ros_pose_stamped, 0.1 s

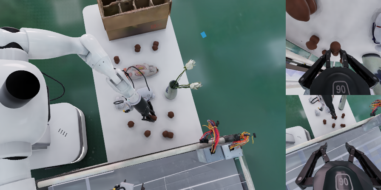R 343 -351 340, 26 45 -85, 94 -32 12, 74. L 492 -47 42, 38 -37 -85, 38 90 -22, 32. Camera 404 -215 1333, 4 24 -97, 99 -15 0
right_pose: {position: {x: 0.3426, y: -0.3514, z: 0.3399}, orientation: {x: -0.773, y: -0.574, z: -0.248, w: 0.105}}
right_gripper: {position: 0.0738}
left_pose: {position: {x: 0.4924, y: -0.0468, z: 0.0424}, orientation: {x: 0.165, y: 0.947, z: -0.155, w: 0.228}}
left_gripper: {position: 0.0320}

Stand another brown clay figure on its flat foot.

right_pose: {position: {x: 0.3424, y: -0.3514, z: 0.3399}, orientation: {x: -0.773, y: -0.575, z: -0.248, w: 0.105}}
right_gripper: {position: 0.0739}
left_pose: {position: {x: 0.4902, y: -0.0462, z: 0.0471}, orientation: {x: 0.101, y: 0.951, z: -0.203, w: 0.211}}
left_gripper: {position: 0.0000}
